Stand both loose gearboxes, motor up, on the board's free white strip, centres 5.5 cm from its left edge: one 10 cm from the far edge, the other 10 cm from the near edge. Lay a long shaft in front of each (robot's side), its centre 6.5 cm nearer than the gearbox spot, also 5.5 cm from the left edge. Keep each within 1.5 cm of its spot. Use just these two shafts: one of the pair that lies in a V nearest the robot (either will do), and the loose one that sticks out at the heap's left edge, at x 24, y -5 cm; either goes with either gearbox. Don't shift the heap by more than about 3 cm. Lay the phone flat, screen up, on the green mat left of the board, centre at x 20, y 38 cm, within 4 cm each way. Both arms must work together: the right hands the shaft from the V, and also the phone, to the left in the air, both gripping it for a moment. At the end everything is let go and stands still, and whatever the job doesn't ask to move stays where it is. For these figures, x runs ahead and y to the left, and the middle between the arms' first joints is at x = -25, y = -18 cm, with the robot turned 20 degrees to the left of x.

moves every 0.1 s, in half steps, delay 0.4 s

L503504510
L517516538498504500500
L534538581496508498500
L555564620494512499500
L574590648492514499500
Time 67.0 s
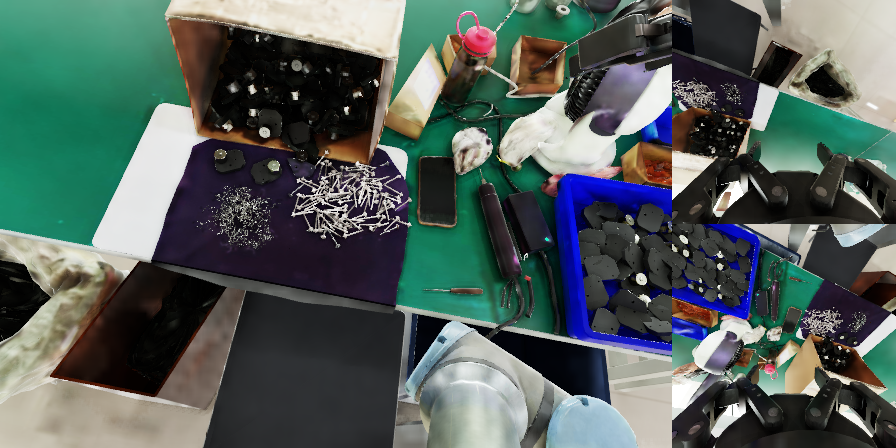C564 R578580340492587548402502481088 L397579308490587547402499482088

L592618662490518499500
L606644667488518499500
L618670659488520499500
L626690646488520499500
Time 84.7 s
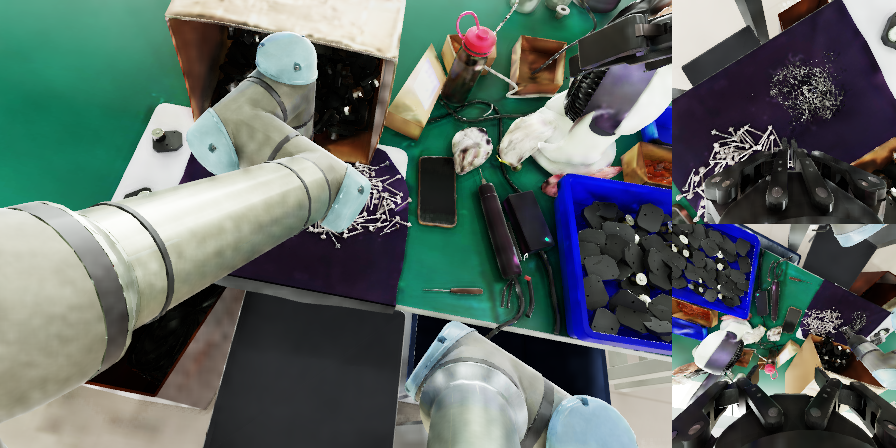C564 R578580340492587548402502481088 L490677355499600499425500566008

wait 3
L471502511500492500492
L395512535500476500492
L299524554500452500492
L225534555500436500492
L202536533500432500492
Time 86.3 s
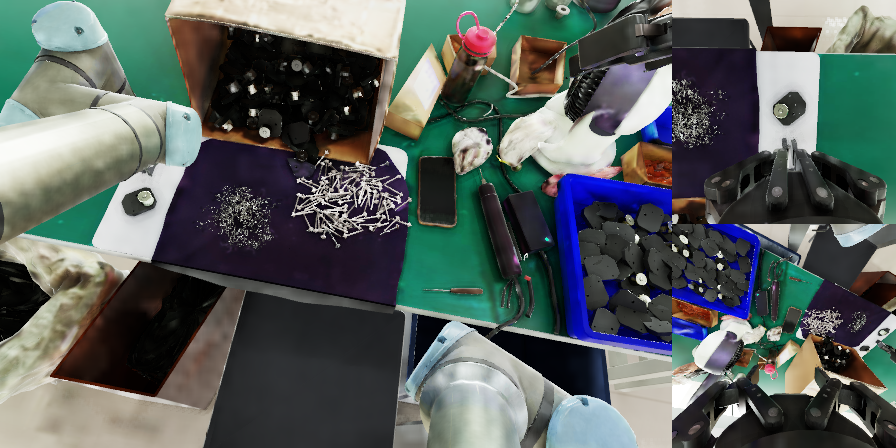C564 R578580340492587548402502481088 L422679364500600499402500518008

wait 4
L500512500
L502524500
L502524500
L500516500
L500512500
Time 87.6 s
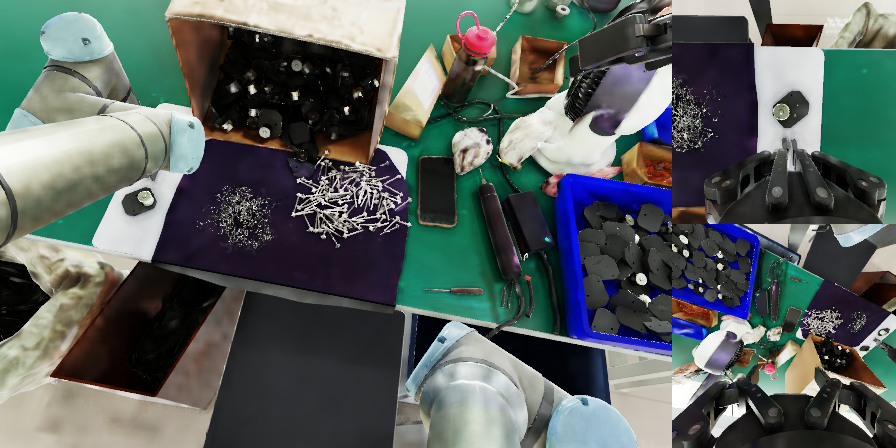C564 R578580340492587548402502481088 L422683364500600499402500518008

L500504500500500500518
L500502500500500500509
L500484500
L502470500500500498500
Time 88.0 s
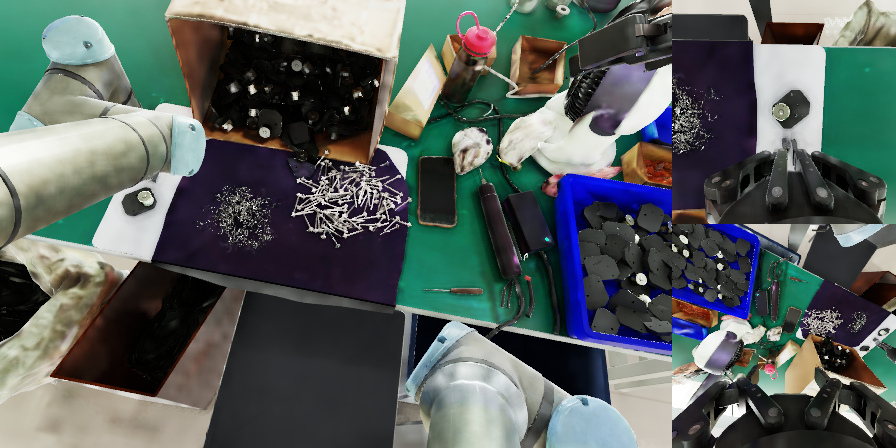C564 R578580340492587548402502481088 L422684364500600499402500518013

L516456498500496486500
L528456495501490476500
L537458492500486466500
L541458491500486464500
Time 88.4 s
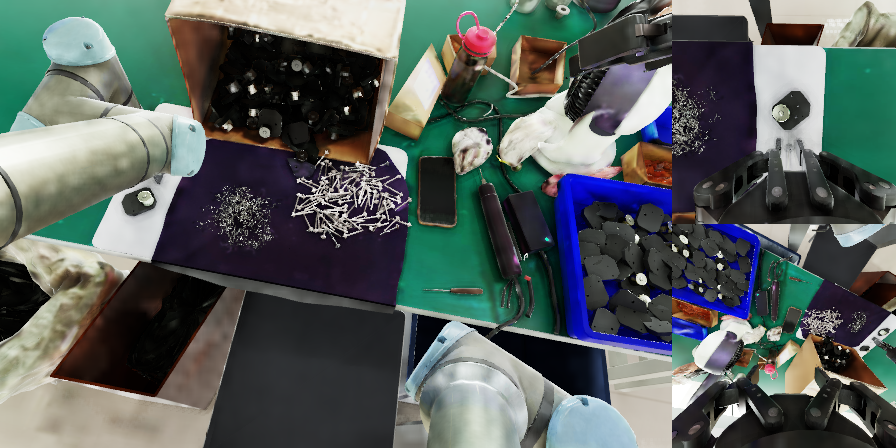C564 R578580340492587548402502481088 L422684363500600499402500518026

L543458489499486460500
L543458489499486462500
L541458489499486462500
L543458489499486462500
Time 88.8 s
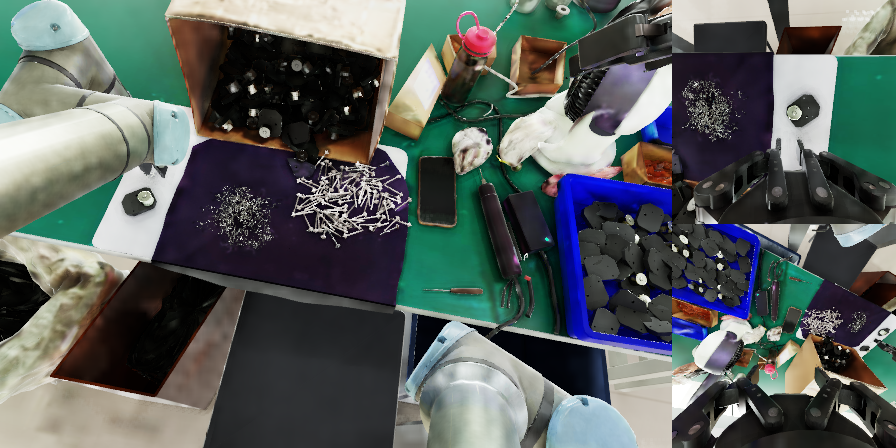C564 R578580340492587548402502481088 L428677362516599499402516512026

L543458489499486462500
L543458489499486462500
L541456489499486462500
L541456489499484462500
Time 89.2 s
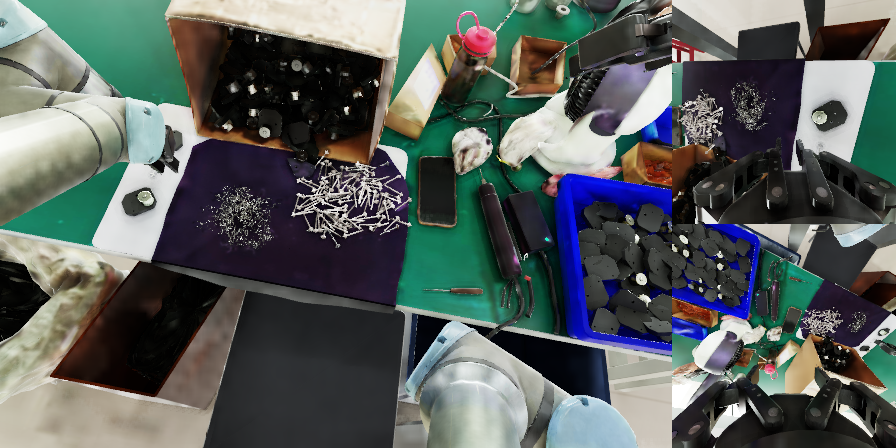C564 R578580340492587548402502481088 L436670360540592500408540503026

L525472493501490476500
L510486499501496490500
L498496502
hold
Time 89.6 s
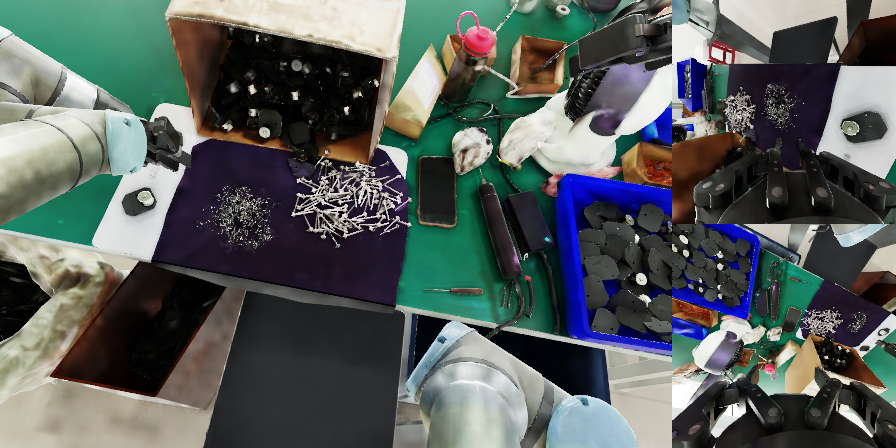C564 R578580340492587548402502481088 L444663357561579504421561495026

hold
hold
R497508504
R486532518494496503500
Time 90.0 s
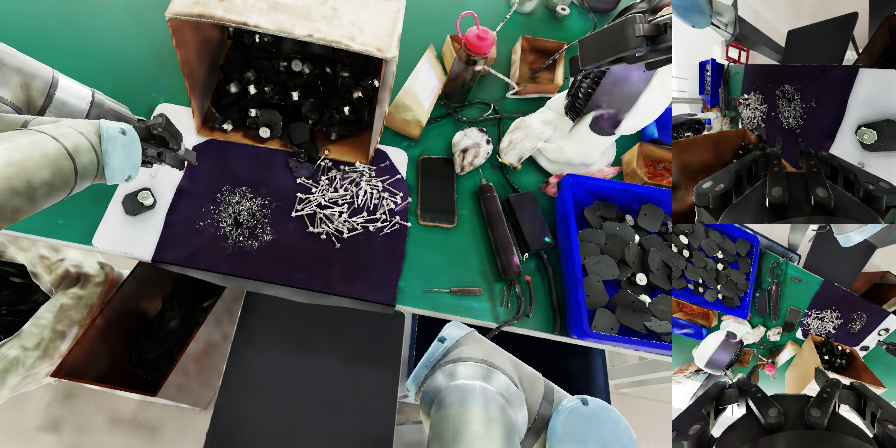C564 R578580340492587548402502481088 L446660357567574506426567492026

R470570536486492504500
R445610549479488507500
R420644552474484505500
R391672545472482501500
R367694530470480498500
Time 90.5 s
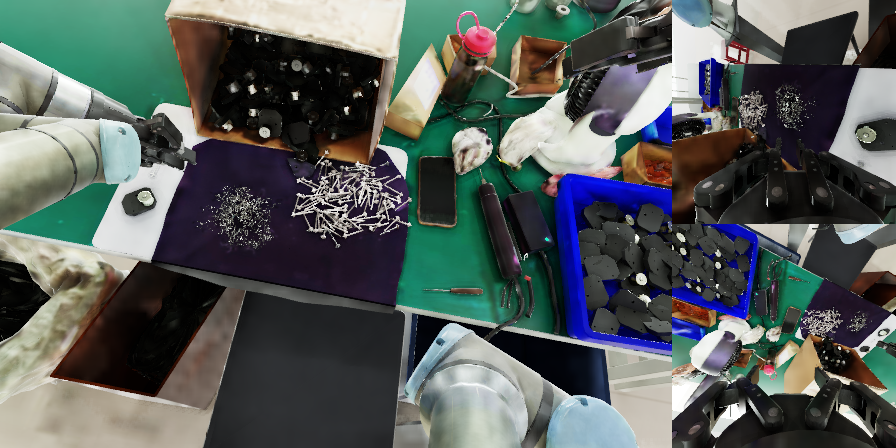C564 R576584342491588546402501480088 L446660357567574506426567492026

R345708504469478494500
R338712473469478490500
R340710441472478485500
R357694416476480483500
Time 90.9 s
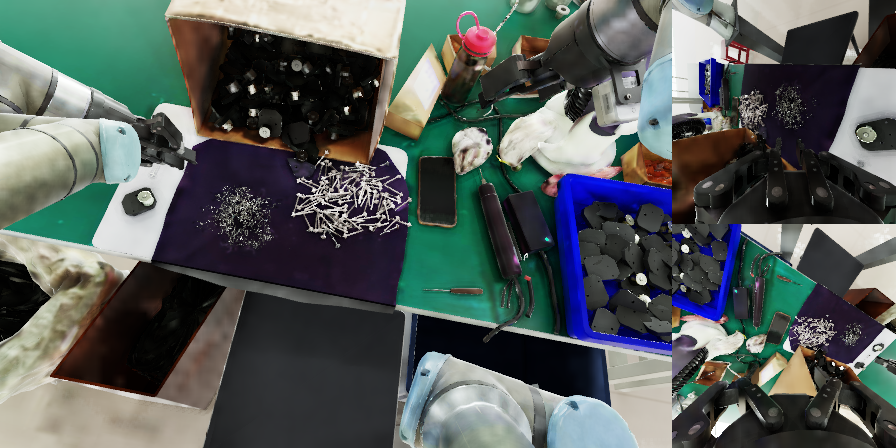C564 R560611351485594530405495471088 L446660357567574506426567492026

R380672404482480482500
R408642404486482484500
R436606419490486487500
R463564446495492491500
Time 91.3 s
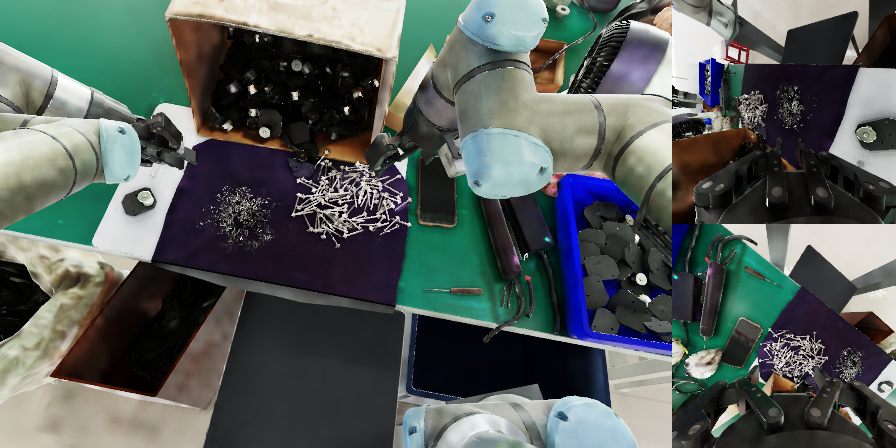C564 R531649345489599510409494459088 L446660357567574506426567492026

R485528476
R497508494
hold
hold
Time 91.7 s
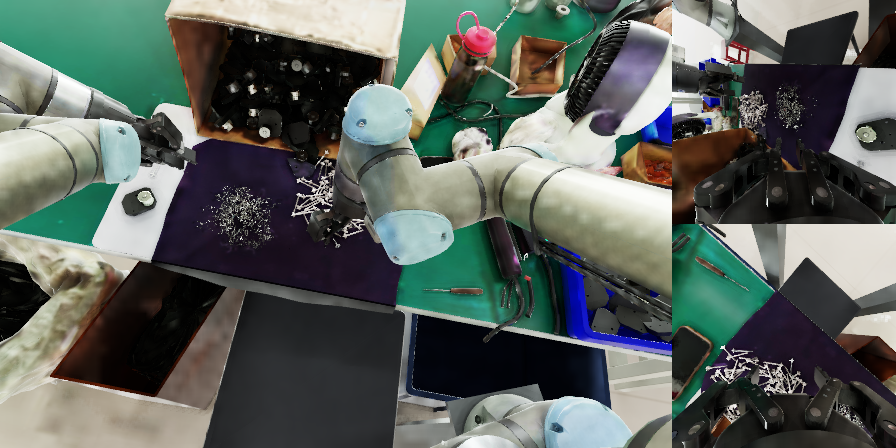C564 R515673329499600501414499450088 L446660357567574506426567492026

hold
R498510500498502500460
R496520502498504500460
R498526502500504500460
R498526502502502500460
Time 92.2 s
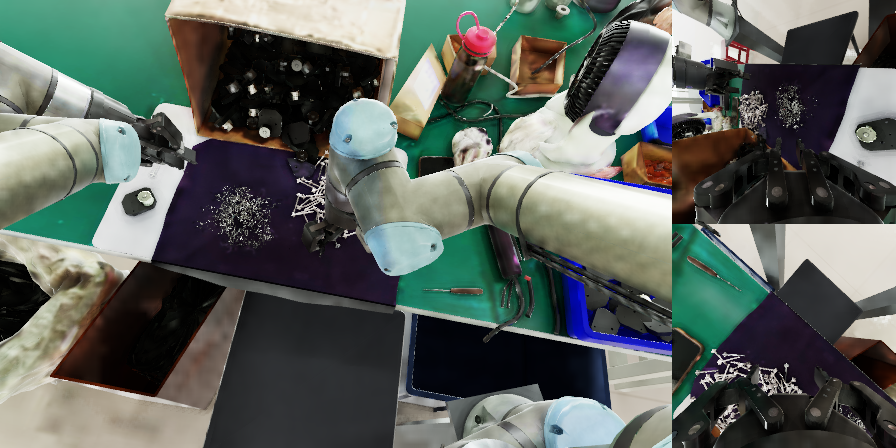C564 R514676327500600501414500449088 L446660357567574506426567492026

R500526500500500500464
R500524500500500500473
R500518500500500500484
R500516498
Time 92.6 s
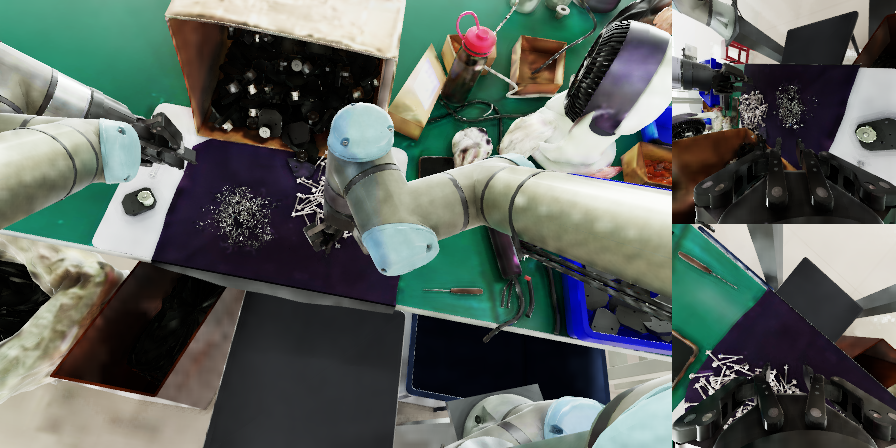C564 R514679328500600500413500451052 L446660357567574506426567492026

R500510498
R500508498
R500504500500500500480
R500502500500500500480
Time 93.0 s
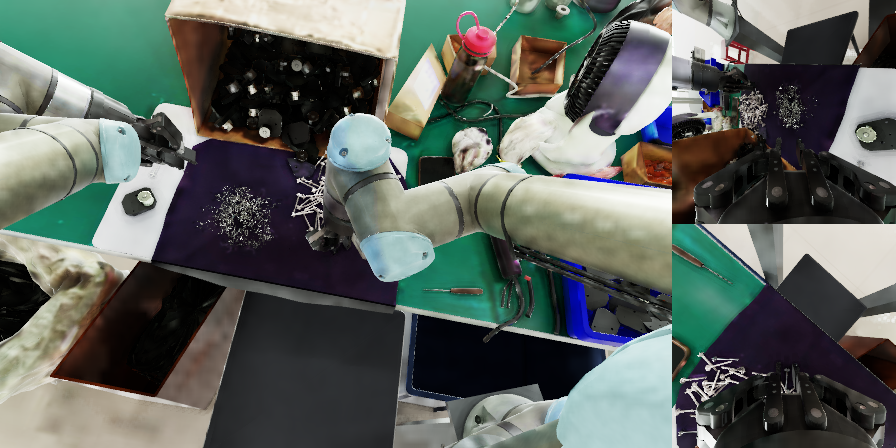C564 R514683328500600501413500451020 L446660357567574506426567492026

R500500500500500500480
R500500500500500500492
R496480500498502504492
R494460501497504506492
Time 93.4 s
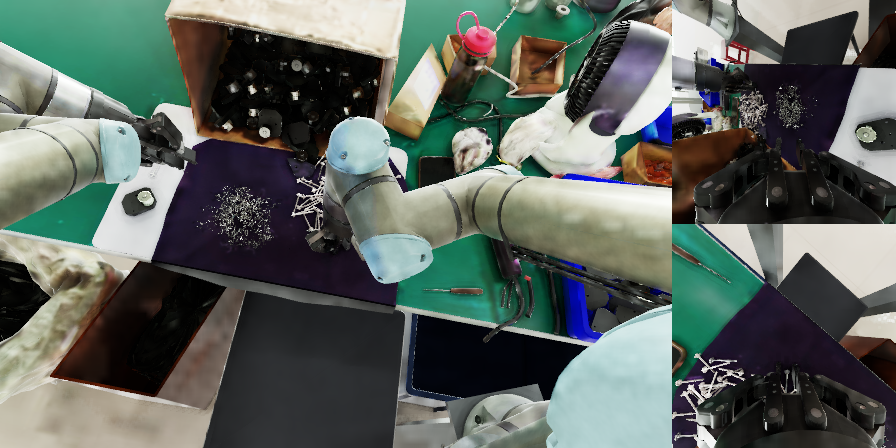C564 R514684328500600501413500451014 L446660357567574506426567492026

R484442504496508517492
R478442505493512523492
R468442506492518531492
R465440508490520533492
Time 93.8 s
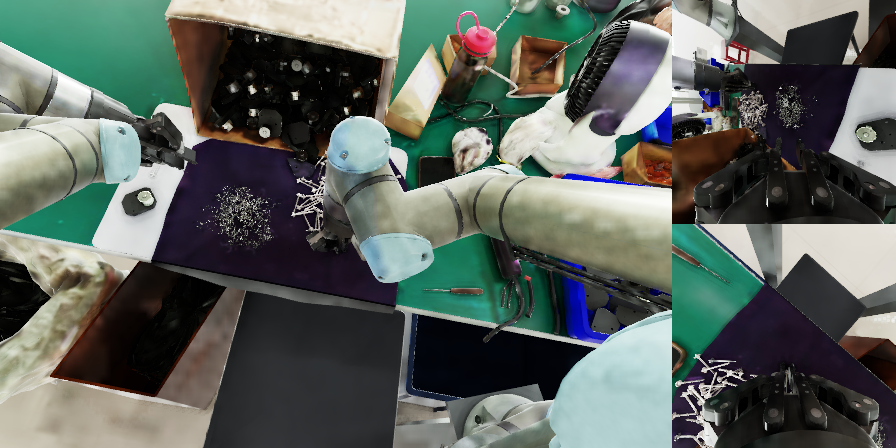C564 R513683328499600500413499451008 L446660357567574506426567492026

R477460507493514523492
R491482505497506510492
hold
hold
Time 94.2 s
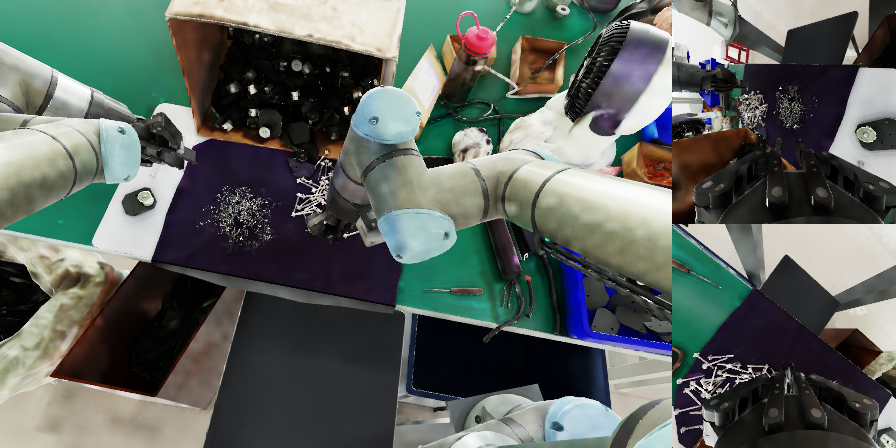C564 R509672328483599496410483459008 L446660357567574506426567492026

hold
hold
R489498507500502502492
R453498530503510510492
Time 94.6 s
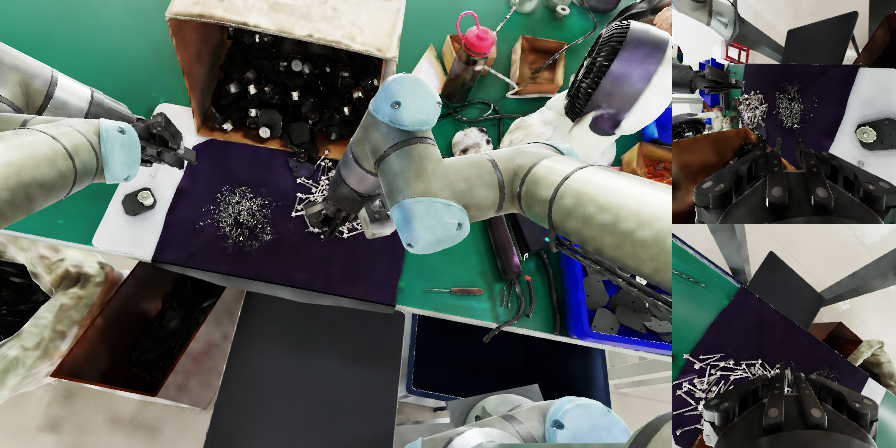C564 R507669329476597494410476463008 L446660357567574506426567492026

R406496558505518522492
R362494575504526534492
R334490578501528542492
R321490570497528547492
R323490553493522545492
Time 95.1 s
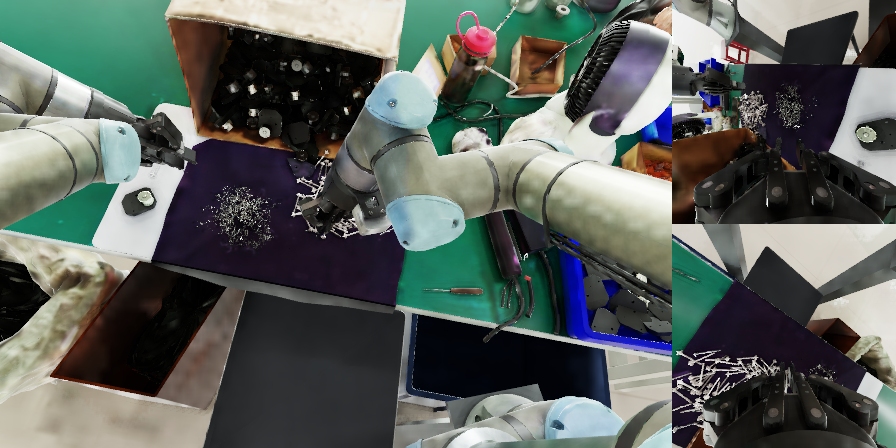C564 R502669332472596496410473467008 L446660357567574506426567492026

R341492535489518542492
R373494517490512533492
R420496507492506521492
R466498500497502508492
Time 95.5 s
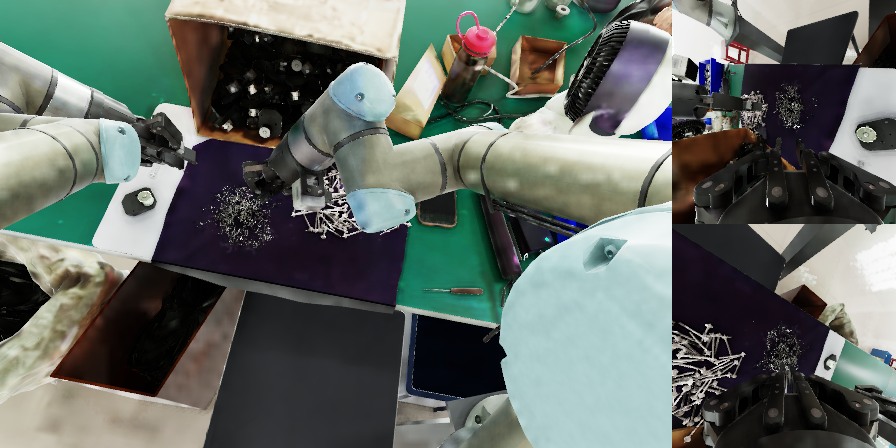C564 R472667345448585504416449482008 L446660357567574506426567492026

R490498501
hold
hold
hold
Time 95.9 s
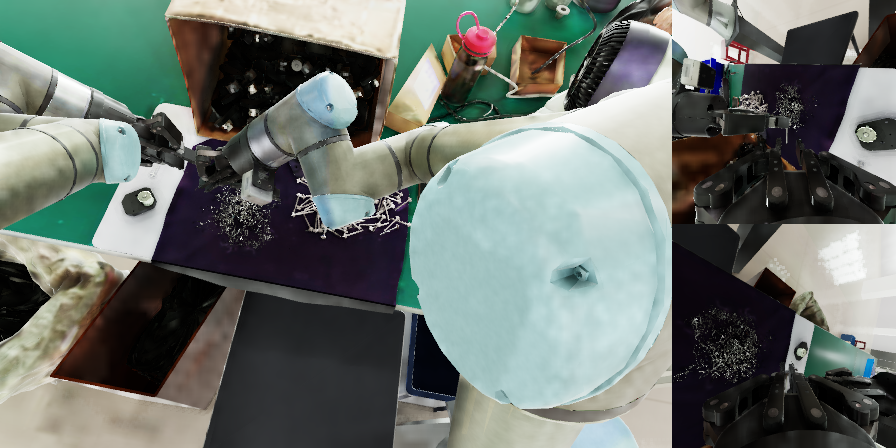C564 R452666349433574503426434491008 L446660357567574506426567492026

hold
L512514501
L535540504
L545554503
L530538500
L510514499
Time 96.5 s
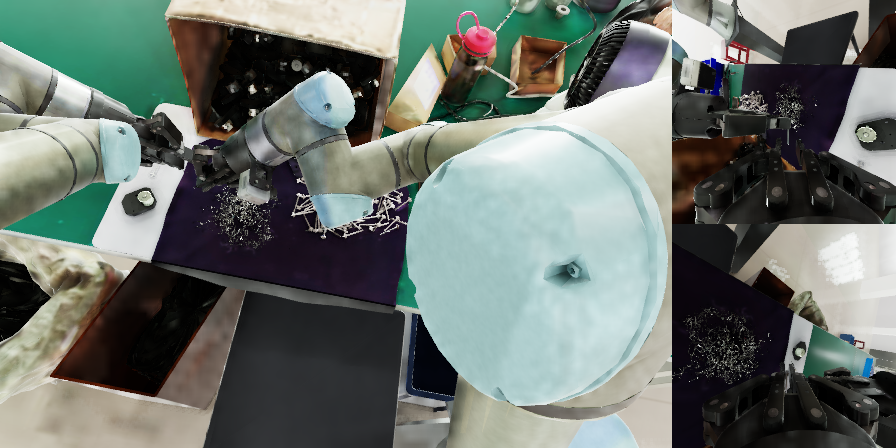C564 R451666349433574503426433492008 L446660357567574506426567492026

L500506498
L500506498
L500504498
hold
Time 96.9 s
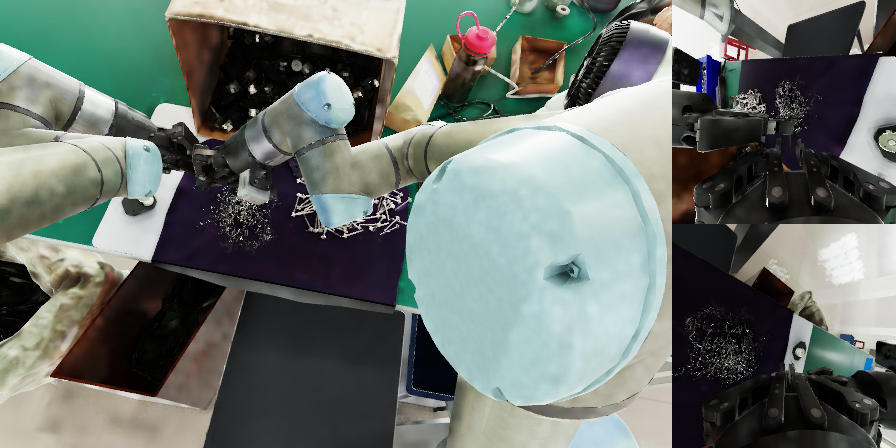C564 R451666349433574503426433492008 L452666358567574507426567493026

hold
hold
L500502500500500500474
L500502500500500500474
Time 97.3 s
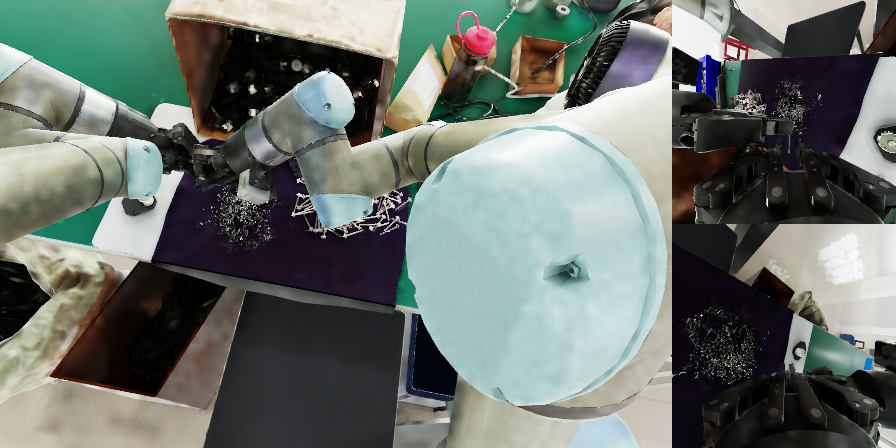C564 R451666349433574503426433492008 L452667358567574506426567492026

L500500500500500500475
L500500500500500500490
hold
hold
hold
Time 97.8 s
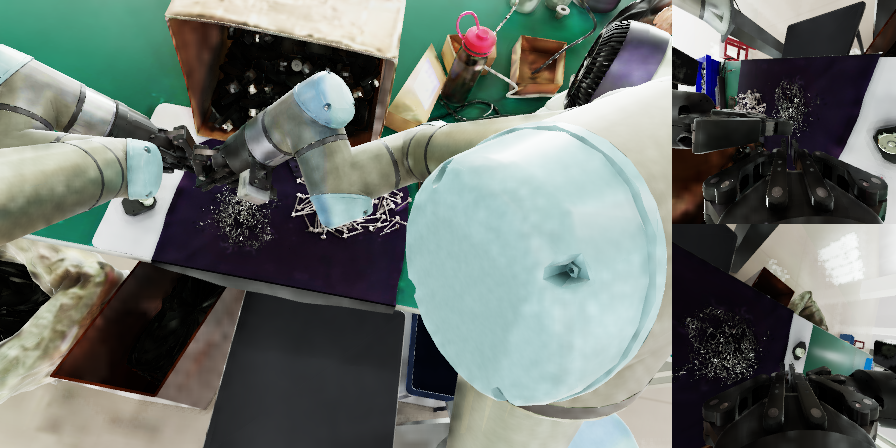C564 R451666349433574503426433492008 L452667358567574506426567492006

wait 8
R502500500500500500520
R502500500500500500520
R506494499500500500528
R512490499500500500519
R530470498500500500527
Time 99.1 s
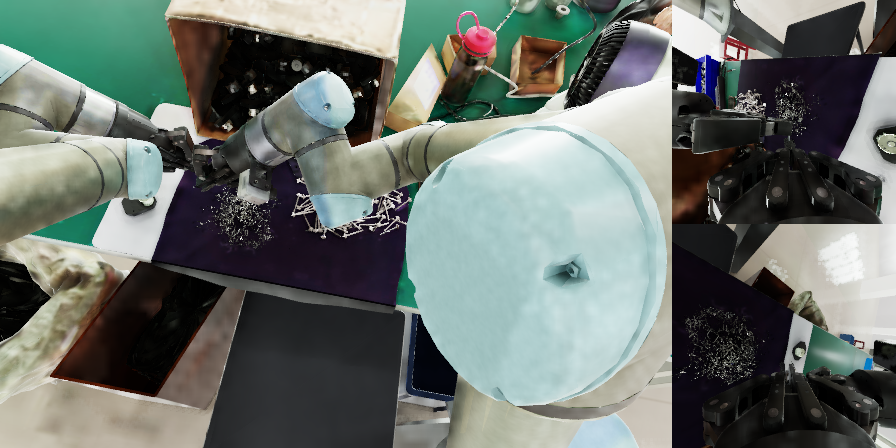C564 R451666349433574503426433492008 L452667357567574506426567492002

R544454499500500500520
R556436497500500500540
R560434497500500500540
R540456497500500500532
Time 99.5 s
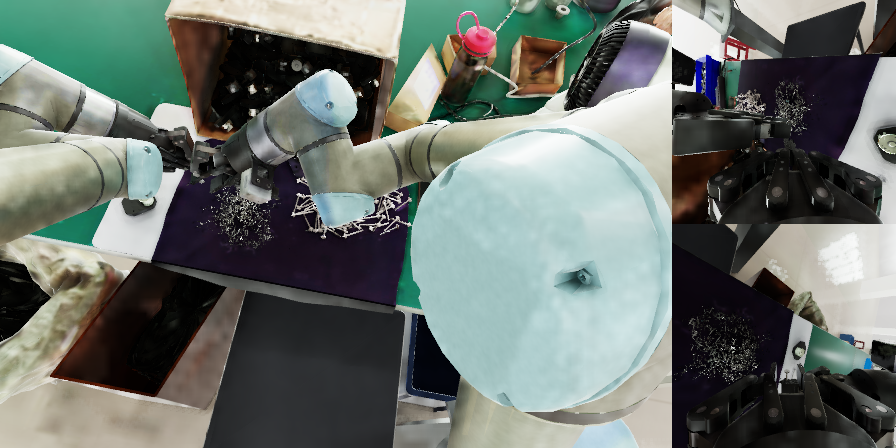C564 R452665349433574503426433491036 L452667357567574506426567492002

R518482500500500500520
R500500498500500500507
hold
hold
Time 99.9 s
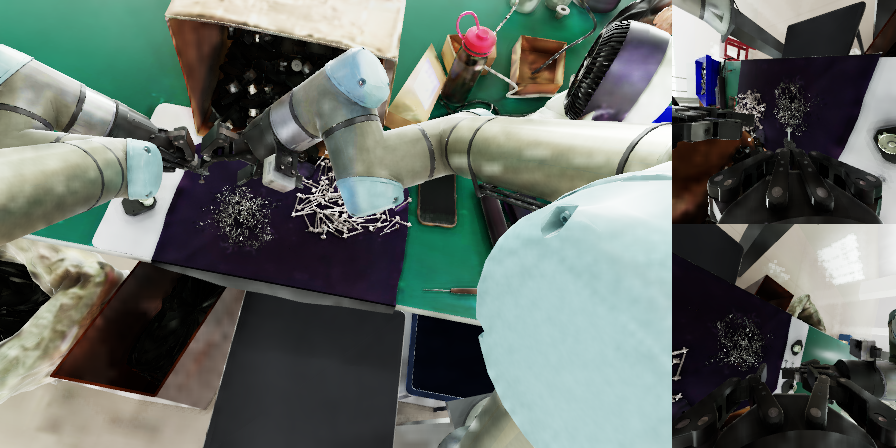C564 R462654349433574503426433491074 L452667357567574506426567492002

L496504497500500504499
L486514488501502512499
L469528474501506526499
L451538460503512538499
L433544448501516546499
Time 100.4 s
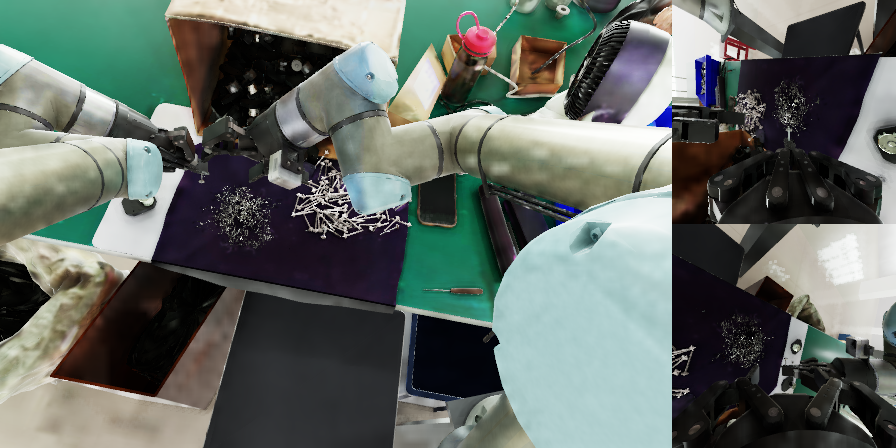C564 R463653348433574503426433491087 L452667357566574506426567492002

L420542441502518552499
L408536438502520554499
L402528439503520556499
L405518443502520550499
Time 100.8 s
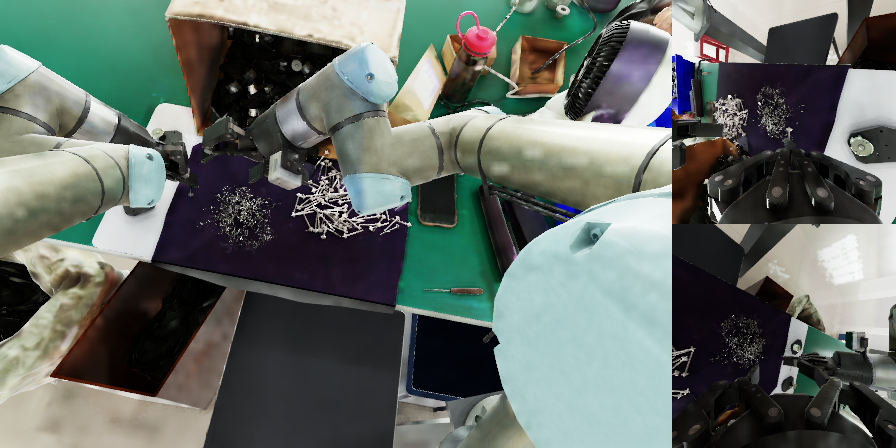C564 R463653348433574503426433491087 L445673352552585504415553497002

L416508452499518544499
L433500462500516534499
L457498477499510522499
L481498490501506510499
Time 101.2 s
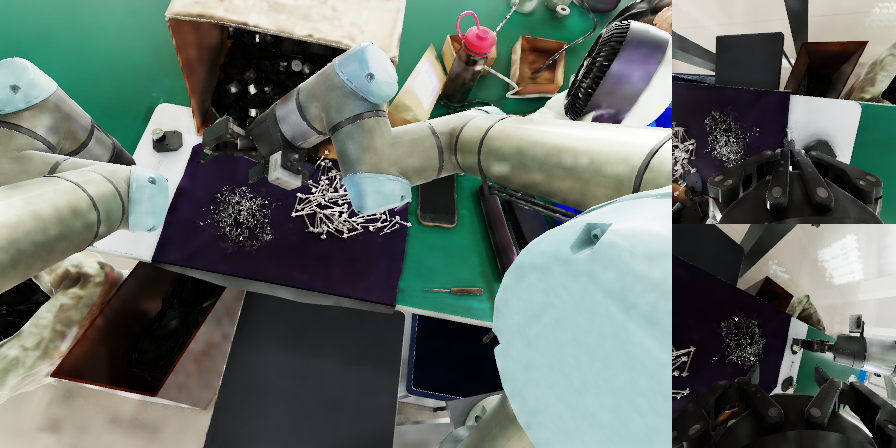C564 R463653348433574503426433491087 L428680341521598501402521509002

L496498498
hold
hold
hold
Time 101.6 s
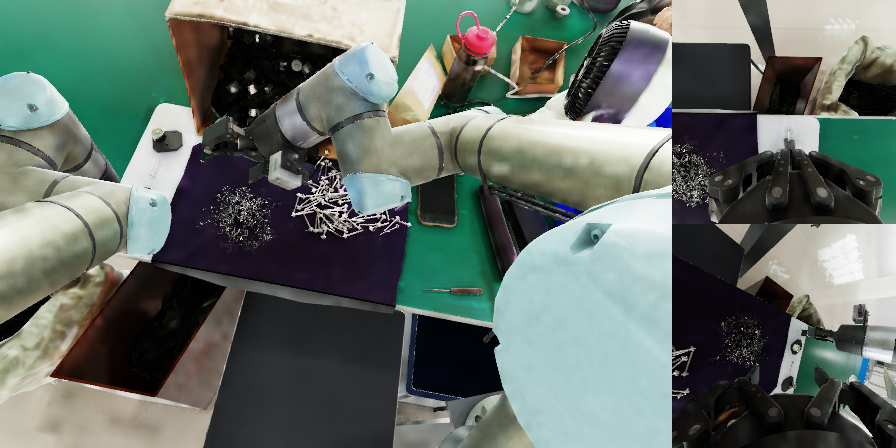C564 R463653348433574503426433491087 L417680335500600499401501517002

hold
L500510498
L500522496
L500526498
L500520498
L500512500
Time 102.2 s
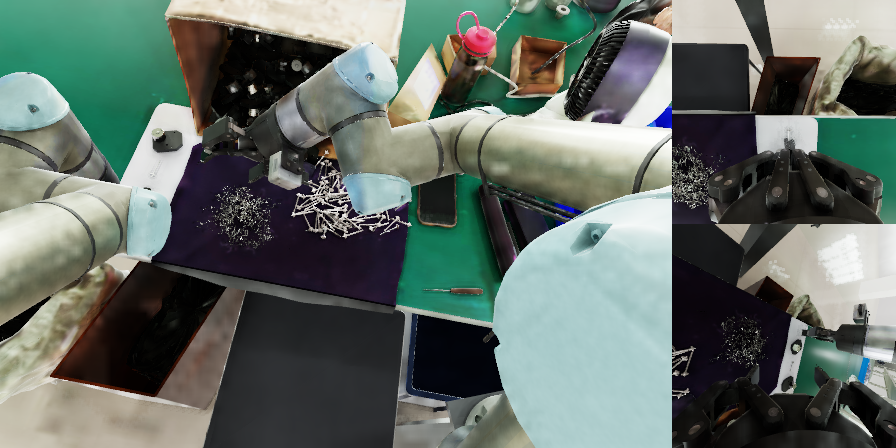C564 R463653348433574503426433491087 L417680335500600500402500518002

L500508500
L500504500498500500525
L500504500498500500525
L500502500500500500525
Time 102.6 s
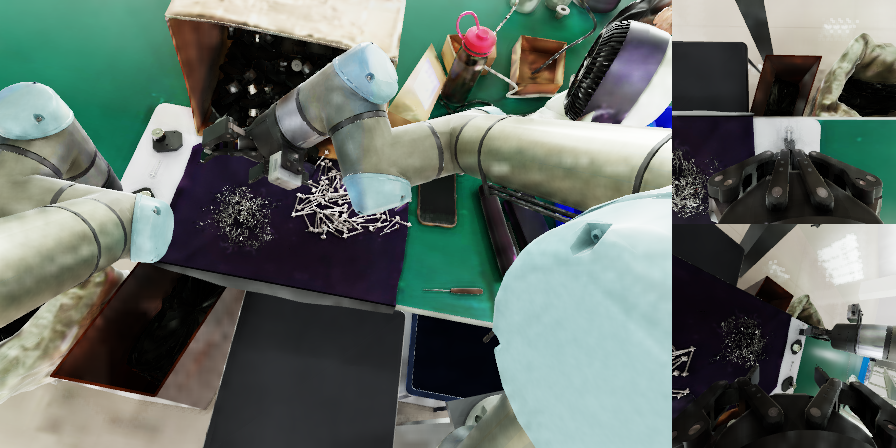C564 R463653348433574503426433491087 L417684334500600500402500518002

L500502502500500500512
L502486500
L504472502500502500500
L516460502502514498507
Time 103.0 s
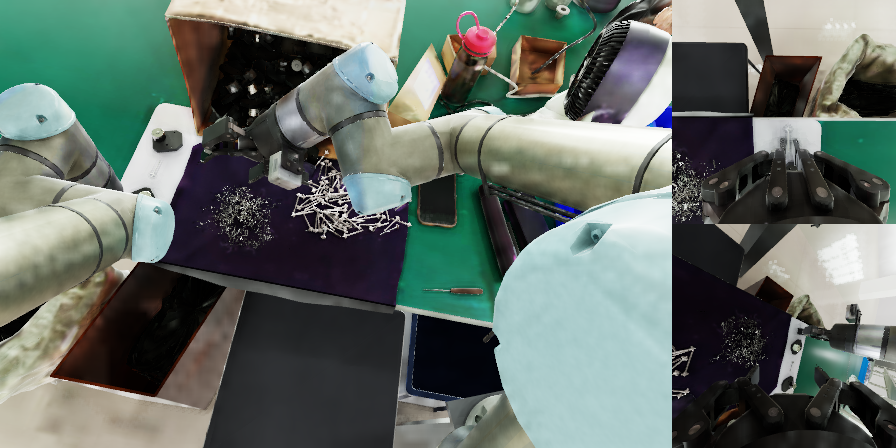C564 R463653348433574503426433491087 L417684334500600499402500518020

L525462505504526498507
L537462506503536496515
L539462507505540495508
L543462507505542495516
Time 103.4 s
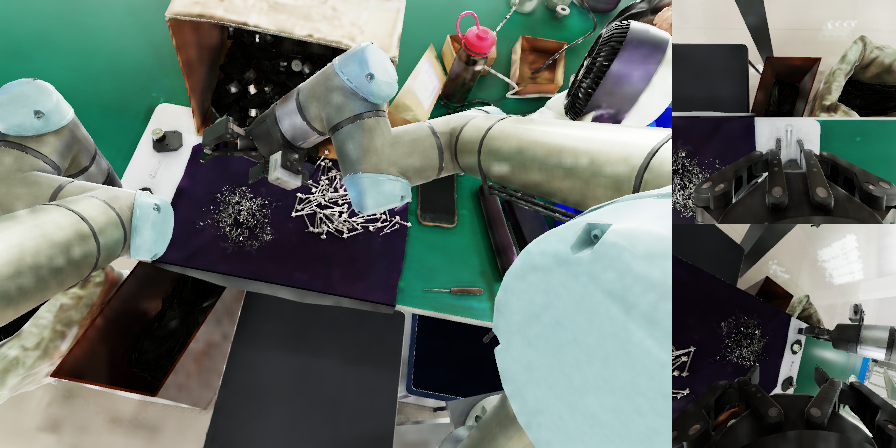C564 R463653348433574503426433491087 L417682334500600499402500519027

L541462507506542497509
L541464505506540497516
L541462507505540495509
L543462505505540495515
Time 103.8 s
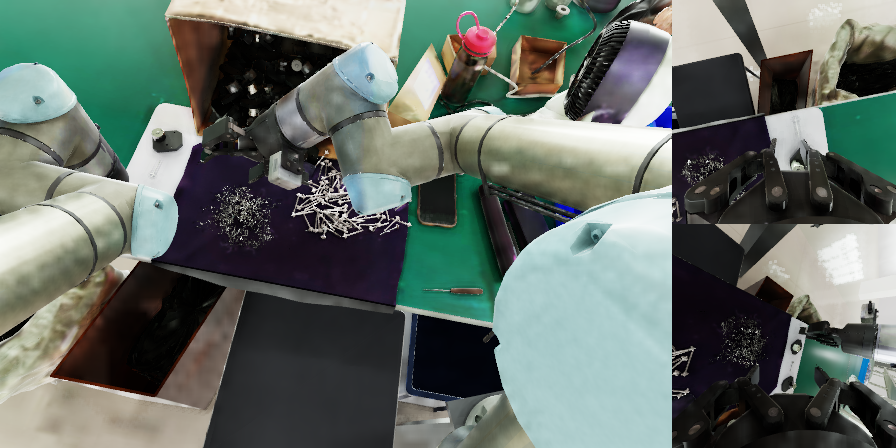C564 R463653348433574503426433491087 L423675335502600501409502541041

L543462507503542496509
L541464505503542496515
L541464507503540496509
L541462505505540495515
